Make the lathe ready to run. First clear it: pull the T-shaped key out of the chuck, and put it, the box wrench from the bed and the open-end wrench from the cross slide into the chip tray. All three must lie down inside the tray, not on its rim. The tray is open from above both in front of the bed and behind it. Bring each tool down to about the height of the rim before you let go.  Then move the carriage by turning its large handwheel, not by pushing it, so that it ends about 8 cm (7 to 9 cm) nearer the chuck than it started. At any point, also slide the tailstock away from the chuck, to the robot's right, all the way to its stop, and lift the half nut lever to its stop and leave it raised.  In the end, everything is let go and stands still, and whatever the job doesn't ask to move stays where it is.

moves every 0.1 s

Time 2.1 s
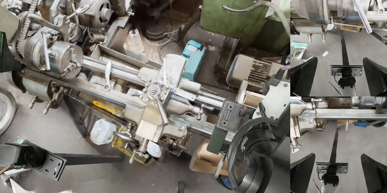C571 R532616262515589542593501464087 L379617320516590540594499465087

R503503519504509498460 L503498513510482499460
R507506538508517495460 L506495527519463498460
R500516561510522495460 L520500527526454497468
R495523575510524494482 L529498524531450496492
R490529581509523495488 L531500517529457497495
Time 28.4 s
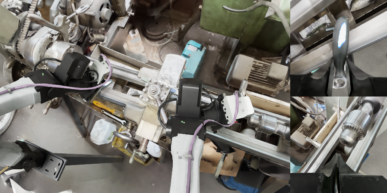C571 R544657285592535514517496401000 L422680316531590530556508417021

L506482470510564495490
L507482473512563495490
L506482475513562495490
L512484487522556493490
L518487498529551490490
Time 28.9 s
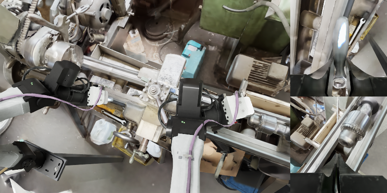C571 R544657284593535514516496401000 L422680307547587513490520402021

L519506506535539487490
L522520514541528482490
L516535511534519484490
L515539510528513485490
L518532517520509489490
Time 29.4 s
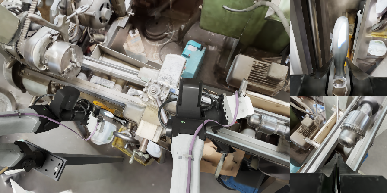C571 R544657284593535514516496401000 L417704301555582517465540415021

L519525519514506491490
L522510524511504492490
L520504522509503493490
L518495519508502493490
L518489519507502493490
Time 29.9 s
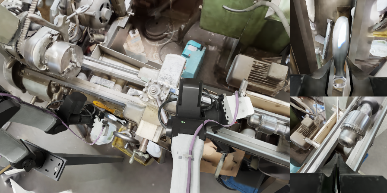C571 R544657284593535514516496401000 L417715302555582517463543418021

L517485517507502493490
L516486515506502494490
L514488512505502494490
L514488512505502495490
L513489510504502495490
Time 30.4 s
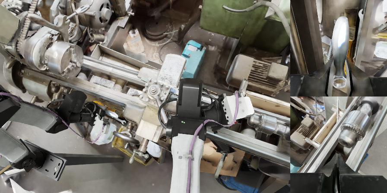C571 R544657284593535514516496401000 L419713305557579520464547419021

L509492507503502496490
L506494502502502497490
L503496500
L502497500
L501498499
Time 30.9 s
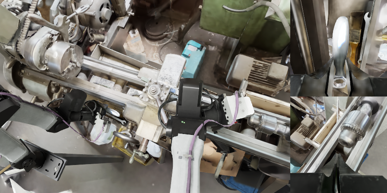C571 R544657284593535514516496401000 L421712306560577521463549421021

hold
hold
R506499500 L501507502
R511498500501498500500 L502516505
R514498499 L501516504499500500514
R514499498 L499515501498499502513
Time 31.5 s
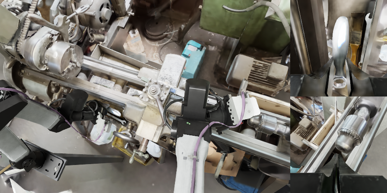C571 R548658283593535512515494401000 L422714307561577521464550421026

R513496496502499499500 L487500490496498506511
R515492494502500498500 L474492479493496512500
R519489491502501497500 L463476470498497521500
R525488484502504496500 L454469464502497530500
R532486477501507495500 L459474458511504541500
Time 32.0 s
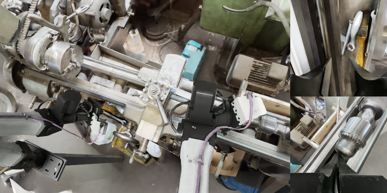C571 R550660284591538516520494402000 L421701306558577527462555426032

R539484470500510493500 L462483457517508550500
R545482463499514491500 L468494458522513554468
R551481456498517489500 L473492468527515552468
R552479453497520488500 L475495473531518548484
R550478451497521487500 L475501475532520546500
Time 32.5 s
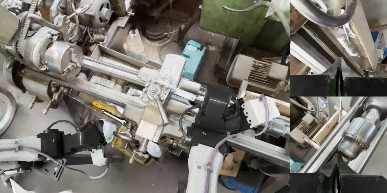C571 R556660283589541520523497403000 L425692285530587538419545462000

R547478450497522487500 L469511475534523546500
R544477449496522486500 L467513477535526545500
R542476449495522486500 L473510483538528545500
R541476448495523486500 L481506487540529545500
R541475447495523486500 L499501493544530544500
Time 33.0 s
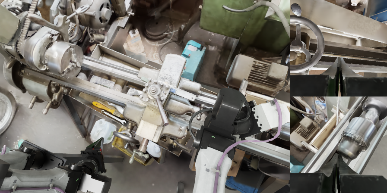C571 R561660281590540519521498402000 L423702270510579560401506509000

R540475445495524486500 L511498496547531545500
R540474444494525485500 L526497501549529544500
R540474442494526485500 L537496503549528542500
R537474443494526485500 L537495505545524537500
R534475445494525486500 L534494504541521534500
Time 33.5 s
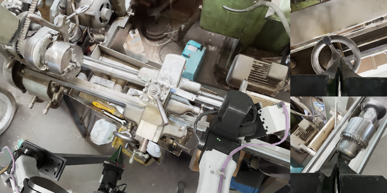C571 R564660279590539518520498402000 L441710264508553585411465530000

R504481458495517492536 L522492504533516528500
R475487469497509497536 L513493504526513524500
R462481465496509496528 L500489506521510521500
R456479462496508495500 L494489507518508519500
R458481481500502496500 L490490508517507518500
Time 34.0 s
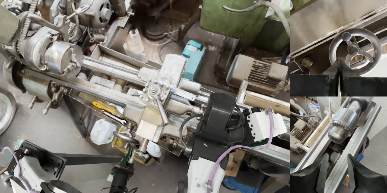C571 R554654274592537513516496401036 L448711263511542590416455531000

R465485490501499498500 L489491508516506517500
R481492490 L489492507515506517500
R490494491 L489492507514506516500
R495493493502502498500 L489491507513505515500
R496491496503502498500 L492490505510504512500
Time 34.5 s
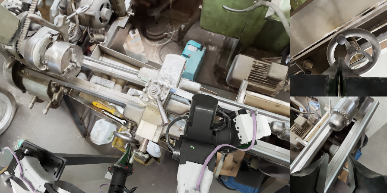C571 R548654272592538513516494401036 L447711264511536593421447530000

R497491497503501498500 L494490504508503510500
R496491498503501498500 L495492503505502508500
R497491498503500498500 L495495502503501506500
R499494498 L495497501502500505500
R500497499 L496499501501500503500
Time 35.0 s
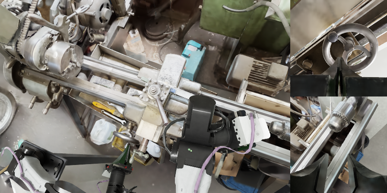C571 R547651271593536513516497401036 L446709265511531594425440528000

L497500500
R500503500 L498501500
R500503500
R500503500
R500503500
R500503500
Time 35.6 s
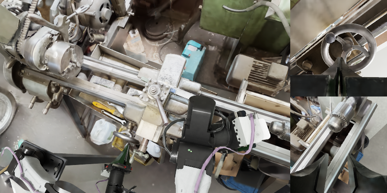C571 R548651271593535513515497401036 L446709265510531595426438528000

R500502500
hold
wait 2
L512502506499501499500
L523503513499503499500
L523502522499502499500
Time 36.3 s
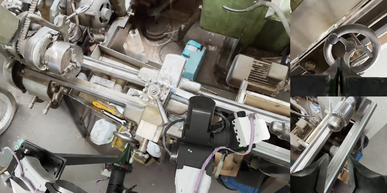C571 R547651271593535513515496401036 L447710266511531594428437529000

L520498530500499498500
L522484520500500494500
L528471505500502489500
L525453499502504485500
L519439499504505482500
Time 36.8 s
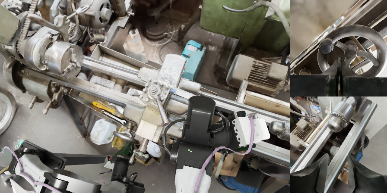C571 R548651271593535513515497401036 L450707273510531595429435529000

L490453510502501489500
L467468519502498494500
L457496521498496497500
L454521520494494497500
L468537515492494496500
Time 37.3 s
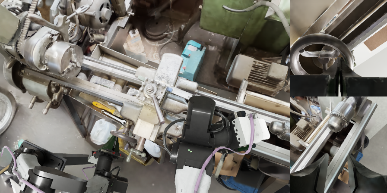C571 R548651271593535513515497401036 L434703278509531595432432528000

L484548507491494495500
L508542499493496494500
L525535492495498493500
L539507488499500492500
L552486485502503489500
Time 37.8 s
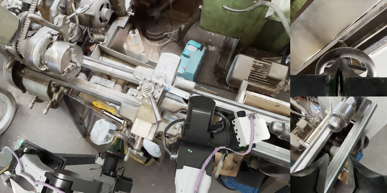C571 R548651271593535513515497401036 L439714277510532594429436530000

L544461489504503489500
L533444494506503490500
L506439503506502494500
L490439510506501494500
L467463518502498497500
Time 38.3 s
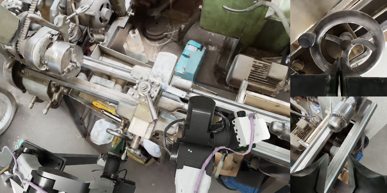C571 R548651271593535513515497401036 L442701276513530594427439530000

L452488523499496500500
L452516522495494500500
L458534519492493499500
L482545509490494496500
L497550502491495496500
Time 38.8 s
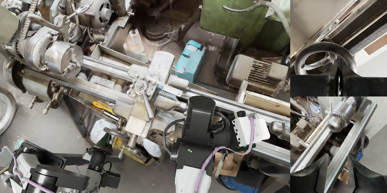C571 R548651271593535513515497401036 L427706282509532594430434529000

L519535494495498494500
L538521488497500491500
L545494486500501490500
L550470486504503488500
L536451491506503489500
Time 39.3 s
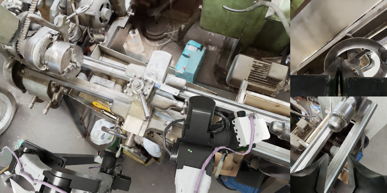C571 R547651271593535513516497401036 L437713278511532594428438530000

L519437498507503490500
L494441508506501493500
L475450515505500494500
L460480519501497498500
L450505522496495499500
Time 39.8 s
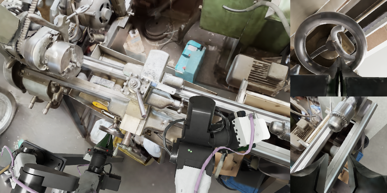C571 R547651271593535513516497401036 L430699280512530595429436529000

L459528519493494498500
L470543513491494497500
L497542504494497493500
L510536499496498493500
L512519499499497494500
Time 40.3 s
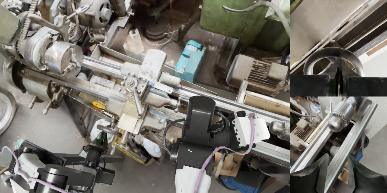C571 R547651271593535513516497401036 L421711284510532594430435530000

L512507499501496494500
L495497495500493496500
L479491491500490498500
L481493470500496497536
L488496450500502497536
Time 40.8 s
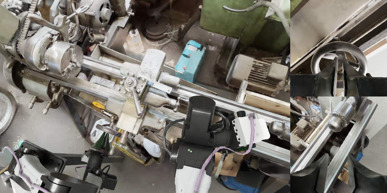C571 R547651271593535513516497401036 L421712277511531594428437529022

L491497461500501498527
L491495483500496497500
L487494505500491499500
L488496509500492501500
L491498506500494500500
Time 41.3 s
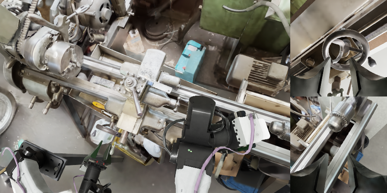C571 R547651271593535513516497401036 L421711269515531594427440532036

L493498505500495500500
L494499504500496500500
L497500502500497500500
hold
hold
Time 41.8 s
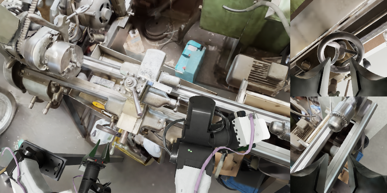C571 R547651271593535513516497401036 L419711270511531595426439528036

hold
hold
hold
hold
hold
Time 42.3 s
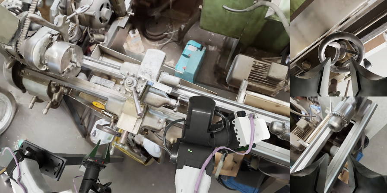C571 R547651271593535513516497401036 L420711270511531594425440528036

hold
hold
hold
hold
hold
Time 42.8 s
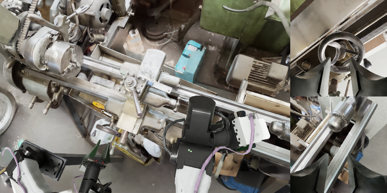C571 R547651271593535513516497401036 L420711270511531594425440528036

hold
hold
hold
hold
hold
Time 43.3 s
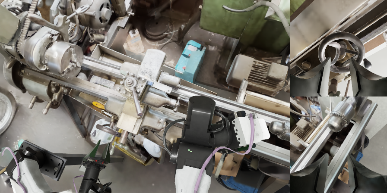C571 R547651271593535513516497401036 L420711270511531594425440528036

done
